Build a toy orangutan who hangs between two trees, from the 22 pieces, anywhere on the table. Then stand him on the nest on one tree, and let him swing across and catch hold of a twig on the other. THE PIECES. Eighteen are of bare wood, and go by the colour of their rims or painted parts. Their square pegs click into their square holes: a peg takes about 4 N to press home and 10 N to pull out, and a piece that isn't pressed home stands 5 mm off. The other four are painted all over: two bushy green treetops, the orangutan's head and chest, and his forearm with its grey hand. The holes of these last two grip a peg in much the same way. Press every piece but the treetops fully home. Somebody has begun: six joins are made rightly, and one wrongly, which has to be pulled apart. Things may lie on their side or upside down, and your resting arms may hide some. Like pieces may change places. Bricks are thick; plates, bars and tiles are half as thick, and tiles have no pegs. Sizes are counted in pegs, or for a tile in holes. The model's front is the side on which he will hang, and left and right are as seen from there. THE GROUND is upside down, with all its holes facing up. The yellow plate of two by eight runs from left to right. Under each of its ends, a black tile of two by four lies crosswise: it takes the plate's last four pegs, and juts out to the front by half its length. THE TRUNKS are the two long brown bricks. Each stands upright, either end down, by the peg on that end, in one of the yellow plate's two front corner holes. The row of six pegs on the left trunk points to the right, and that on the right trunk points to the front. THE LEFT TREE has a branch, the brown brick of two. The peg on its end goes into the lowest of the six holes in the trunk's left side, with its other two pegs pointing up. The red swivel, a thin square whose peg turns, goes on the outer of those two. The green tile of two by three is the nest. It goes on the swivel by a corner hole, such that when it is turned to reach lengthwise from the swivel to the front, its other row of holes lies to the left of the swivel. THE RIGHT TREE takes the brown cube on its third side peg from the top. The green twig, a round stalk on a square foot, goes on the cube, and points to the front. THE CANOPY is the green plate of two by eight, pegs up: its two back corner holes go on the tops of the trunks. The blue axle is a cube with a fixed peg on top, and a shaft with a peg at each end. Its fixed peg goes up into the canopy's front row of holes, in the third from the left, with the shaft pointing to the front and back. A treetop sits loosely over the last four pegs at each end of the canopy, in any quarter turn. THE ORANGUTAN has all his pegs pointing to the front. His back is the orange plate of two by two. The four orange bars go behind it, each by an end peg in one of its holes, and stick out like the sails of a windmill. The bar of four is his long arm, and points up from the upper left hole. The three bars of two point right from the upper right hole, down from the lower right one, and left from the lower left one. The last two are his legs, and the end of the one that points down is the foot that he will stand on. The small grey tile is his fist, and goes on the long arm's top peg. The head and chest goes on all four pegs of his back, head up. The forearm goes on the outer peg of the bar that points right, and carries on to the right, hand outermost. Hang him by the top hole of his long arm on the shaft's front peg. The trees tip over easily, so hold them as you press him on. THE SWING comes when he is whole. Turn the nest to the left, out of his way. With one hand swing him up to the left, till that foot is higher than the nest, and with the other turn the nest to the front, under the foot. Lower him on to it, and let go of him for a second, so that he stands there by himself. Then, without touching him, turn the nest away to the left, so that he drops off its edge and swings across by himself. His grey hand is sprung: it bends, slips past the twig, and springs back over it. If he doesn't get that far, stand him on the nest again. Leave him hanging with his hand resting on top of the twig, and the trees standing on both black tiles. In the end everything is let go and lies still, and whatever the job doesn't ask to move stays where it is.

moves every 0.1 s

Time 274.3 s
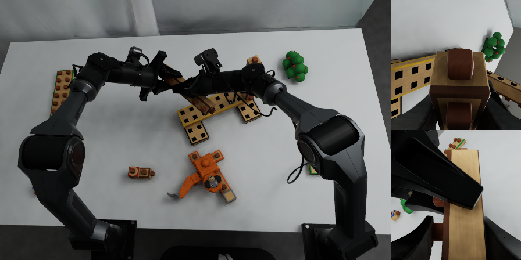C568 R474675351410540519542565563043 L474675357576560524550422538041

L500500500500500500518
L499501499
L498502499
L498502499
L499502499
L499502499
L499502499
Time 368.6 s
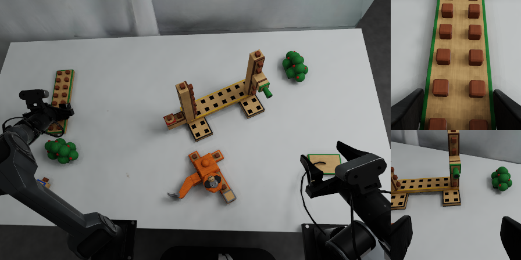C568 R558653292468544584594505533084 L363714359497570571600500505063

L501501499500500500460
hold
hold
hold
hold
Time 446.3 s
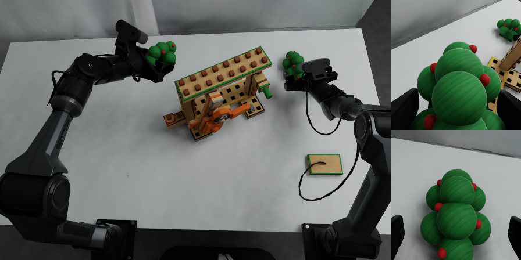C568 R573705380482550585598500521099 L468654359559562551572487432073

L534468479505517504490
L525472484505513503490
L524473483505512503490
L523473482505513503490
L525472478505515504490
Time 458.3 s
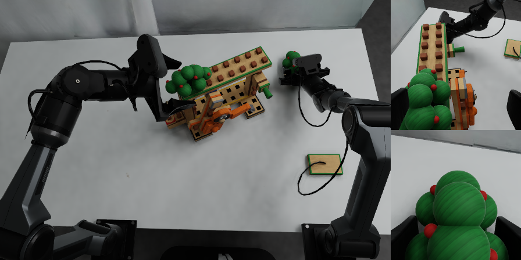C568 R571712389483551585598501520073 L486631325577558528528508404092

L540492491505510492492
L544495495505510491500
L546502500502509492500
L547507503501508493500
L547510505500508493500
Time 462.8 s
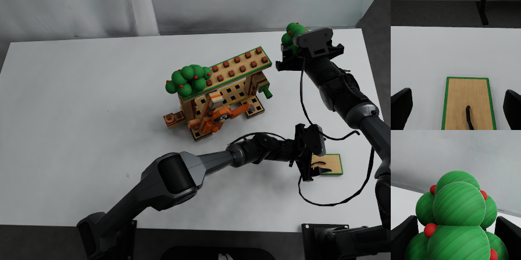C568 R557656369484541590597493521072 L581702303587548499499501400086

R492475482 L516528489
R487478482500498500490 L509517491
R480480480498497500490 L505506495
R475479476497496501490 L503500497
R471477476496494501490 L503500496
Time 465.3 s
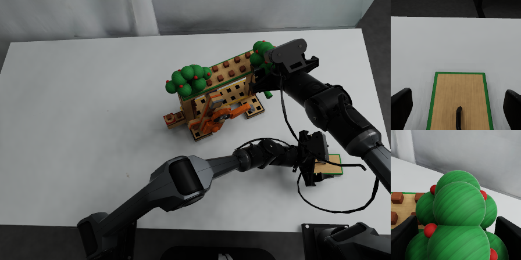C568 R533646349467550580592499538072 L584708300587550497497500400086

R500498501
hold
hold
hold
R496501509
R494501516
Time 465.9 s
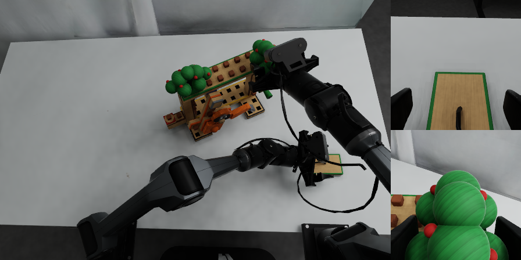C568 R533646350467550580592499538072 L584708300587550497497500400086

R492503520
R494504515
R495505513
R496505513
R495504513
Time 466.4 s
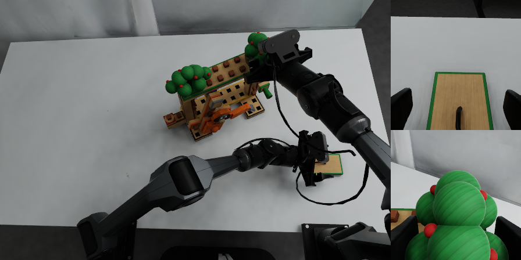C568 R530646356467549580592499539072 L584708300587550497497500400086

R496504511
R496504510
R496504510
R496504510
R497504508
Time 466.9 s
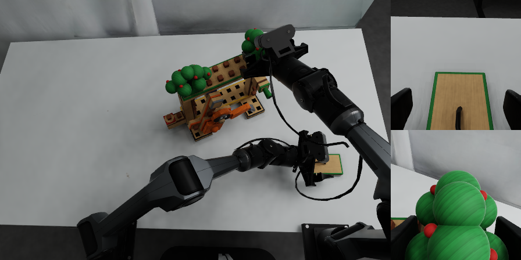C568 R529647359467549580592499539072 L584708300587550497497500400086

R499503506
R499503504
R500503503
R500503502
R500503502
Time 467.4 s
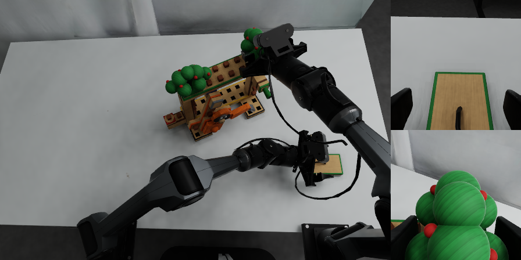C568 R528647360467550580592499539072 L584708300587550497497500400086

R500502502
hold
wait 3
R501502500
R501504500
R501506500
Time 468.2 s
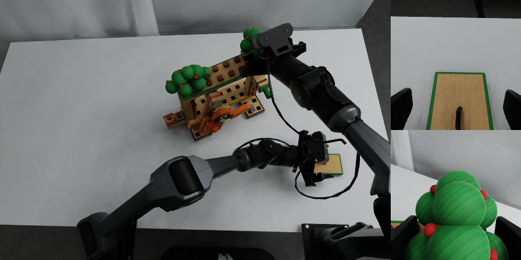C568 R528647361467549580592499539072 L584708300587550497497500400086

R501507499
R501509498
R502511498
R501511498
R501510499
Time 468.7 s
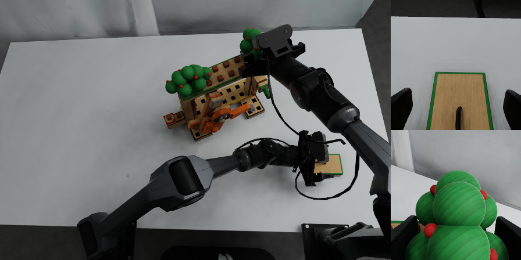C568 R528648361466549581592499539072 L584708300587550497497500400086

R501509499
R501509499
R501509499
R501509500
R501510499
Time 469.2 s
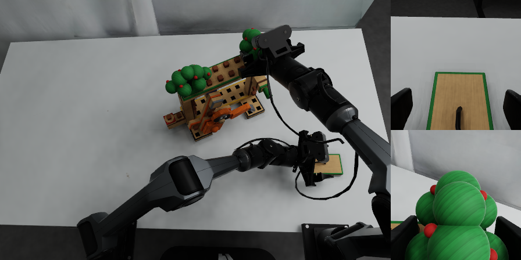C568 R528649361466549581592499539072 L584708300587550497497500400086

R502511498
R502512498
R502513498
R502513497
R502514497497500499490
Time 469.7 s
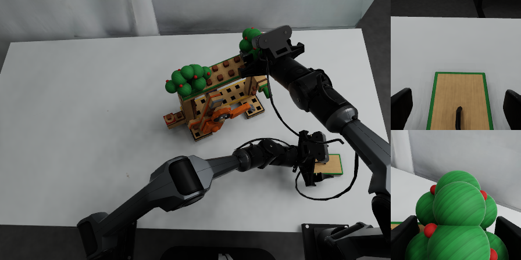C568 R528649361466547581592499539072 L584708300587550497497500400086

R502514497496500499490
R502514497496500499490
R502513497497500499490
R502514497497500498490
R502513497497500498490
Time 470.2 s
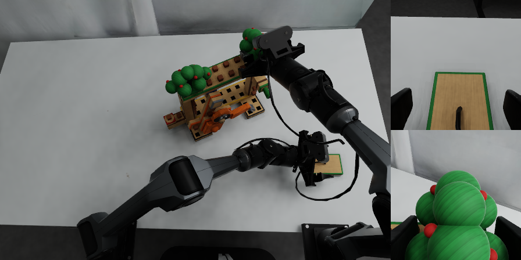C568 R528649361465547581592500539072 L584708300587550497497500400086

R501512498497500499490
R501512498497500498490
R501511498497500498490
R501511498497500499490
R501510498497500498490
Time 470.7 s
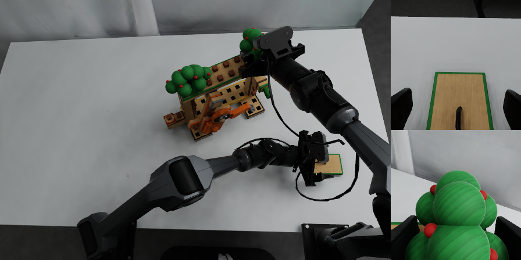C568 R528649361465546582592500539072 L584708300587550497497500400086

R501510498497499498490
R501510498497499498490
R501509498497499497490
R501509498497500498490
R501509498497500499490
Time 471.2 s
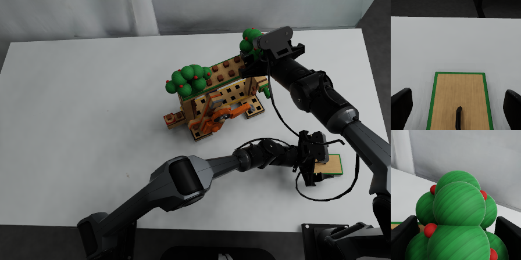C568 R528649361465546581592500539072 L584708300587550497497500400086

R501509498497500499490
R501509498497500498490
R501508498497500498490
R501509498497500499490
R501509498497500498490
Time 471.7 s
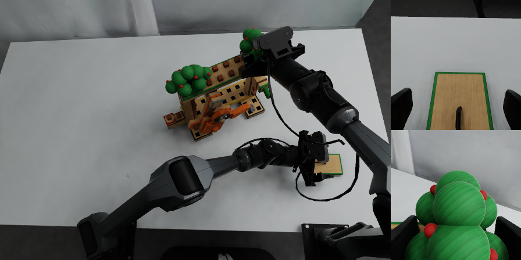C568 R528649361465546581592500539072 L584708300587550497497500400086

R501508499498500498490
R501508498497500498490
R501508498497499498490
R501508498498499498490
R501508499498499498490
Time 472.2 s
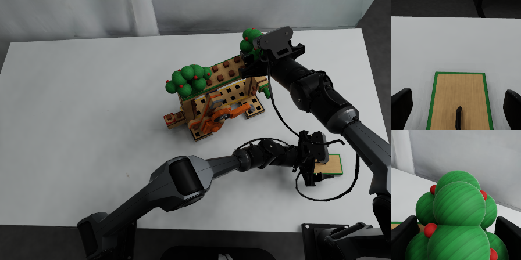C568 R528649361465547581592500539072 L584708300587550497497500400086

R501508499497500499490
R501508499497500499490
R502503498
R502498498
R503495498
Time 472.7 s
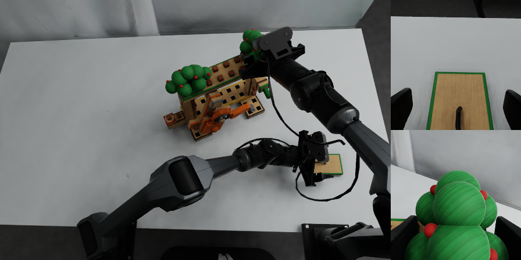C568 R528651360466549580592499540072 L584708300587550497497500400086

R502490499
R501482501
R500483501
R500483502503500501490
R500483502503500501490
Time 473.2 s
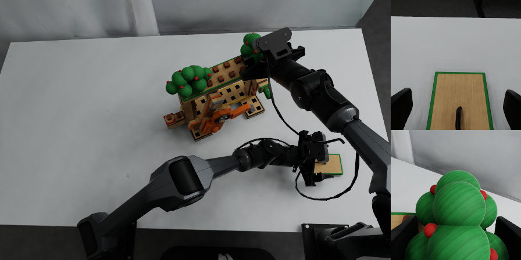C568 R529652360466552578592500540072 L584708300587550497497500400086

R500483502503500502490
R500483502503500502490
R500484502504500501490
R500485502504501502490
R500486502504501502490
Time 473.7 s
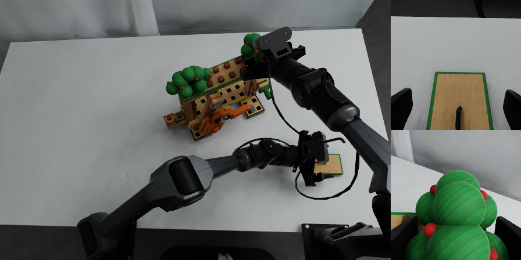C568 R529652360467553578592500540072 L584708300587550497497500400086

R499486502504500502490
R499487502504500501490
R499488502504500501490
R499491501503500502490
R500492501
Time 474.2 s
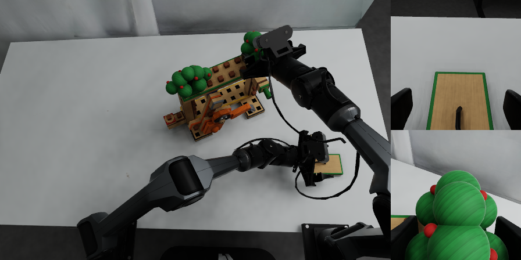C568 R529650360466552579592499540072 L584708300587550497497500400086

R500494501
R500498501
R499502500
R499504500
R499504500
R499503500
R499503500
R499503500
R499503500
R500503500
R500502500
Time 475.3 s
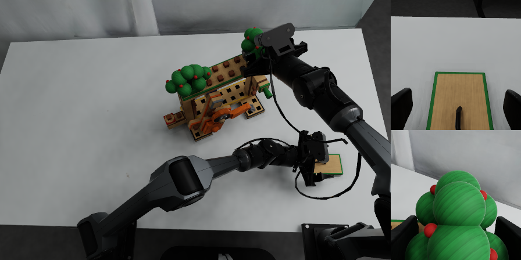C568 R529648360466549580592499540072 L584708300587550497497500400086

R499504500
R499506500
R499507500
R499507499
R500508498
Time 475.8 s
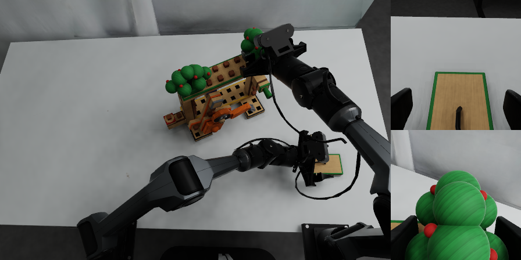C568 R529648361466549580592500540072 L584708300587550497497500400086

R500509498
R500509499
R500509499
R500509499
R500510499
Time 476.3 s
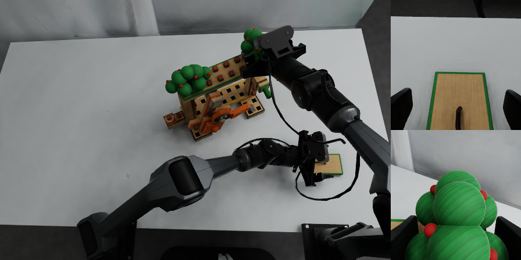C568 R529649361466548581592500539072 L584708300587550497497500400086

R500511498
R500512498
R500512498
R501512498497500498490
R501512498497500498490
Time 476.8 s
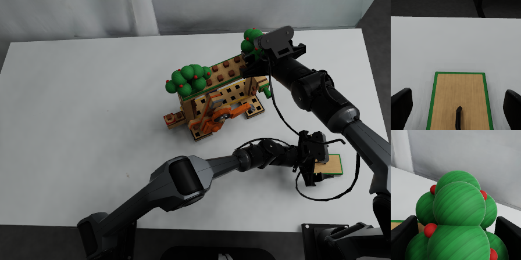C568 R529649361466547581592500539072 L584708300587550497497500400086

R500512497497500498490
R500512498497500498490
R500511498
R500511498
R500510498
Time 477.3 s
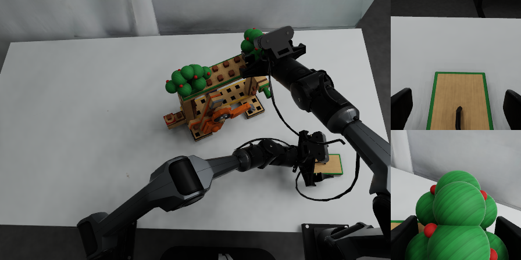C568 R529649361466547581592500539072 L584708300587550497497500400086

R500510498
R500509498
R500509498
R500509498
R500509498
R500510498
R500509498
R500509498
R500509498
R500509498
R501504502492500500490
R502499505487500502490
R502501505485499502490
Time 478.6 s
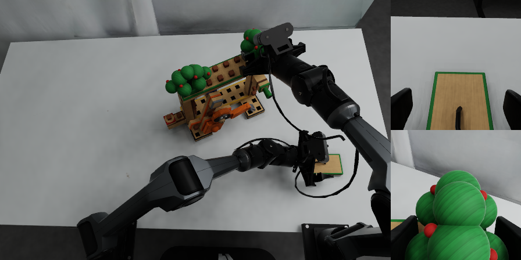C568 R529650362466553577592503539072 L584708300587550497497500400086

R502503503486499503490
R501503500490499503490
R500504498494500501490
R499504497496500501490
R498505496497500501490
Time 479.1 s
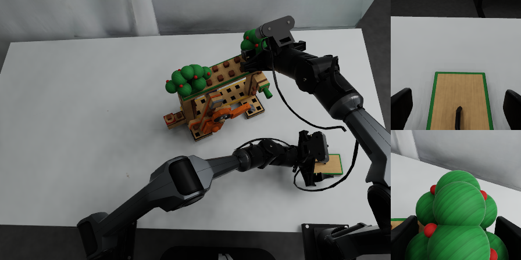C568 R529650362464559572592509539072 L584708300587550497497500400086

R498506495
R499506494
R499507495500500499490
R499508495502500498490
R499507496505500497490
R500507497506501498490
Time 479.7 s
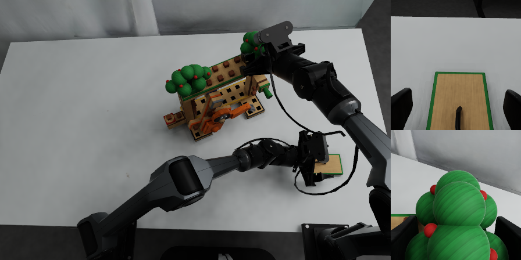C568 R529651361465556575592504540072 L584708300587550497497500400086

R500505498506501499490
R501505499505501499490
R501503500503501500490
R501501500
hold
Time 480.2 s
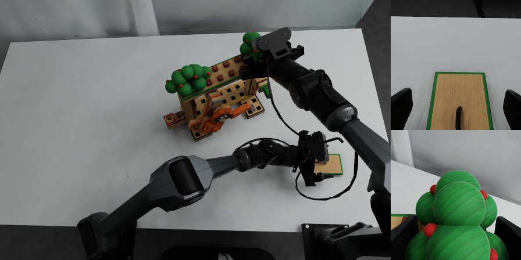C568 R528652361466551579592500540072 L584708300587550497497500400086

R502501499
R501501499
R501501499
hold
R502501499
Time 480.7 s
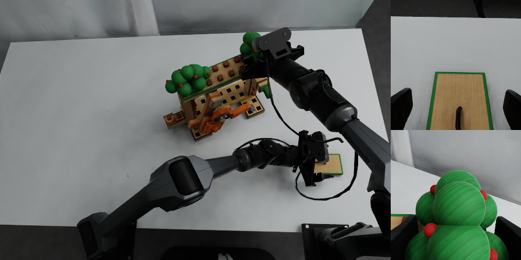C568 R528652361466551579592500539072 L584708300587550497497500400086

hold
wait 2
R500501499500500500514 L508504500
R500501499500500500509 L515508499
R500501499500500500506 L518510499
R500495502 L513510498
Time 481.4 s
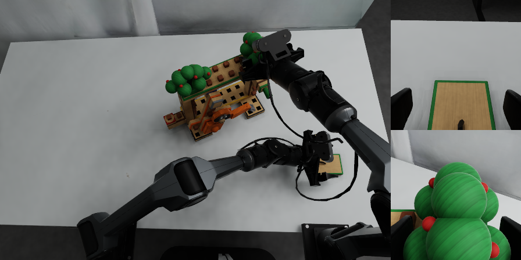C568 R529653360467552578592501539081 L588709300587549497496500400086

R500495502 L511511498
R499495501 L510509500
R499496501 L510508501
R499496501 L510508500
R500496501 L510508500
